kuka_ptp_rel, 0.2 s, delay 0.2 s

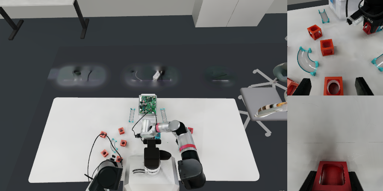R joints -95 -19 100 -72 101 -68 84, 311 -15 32, -1 -17 -99, 100 -3 0, 45. L joints 48 34 -9 -125 -23 -13 55, 127 248 117, 79 -31 -53, -37 -93 0, 66. Camera -89 17 1425, 51 2 -86, 0 -100 -2

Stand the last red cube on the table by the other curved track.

R: PTP_REL {A1 -0.88, A2 0.86, A3 -0.64, A4 0.20, A5 -0.64, A6 -0.94, A7 0.28}
R: GRIP(32.0)
L: GRIP(66.7)
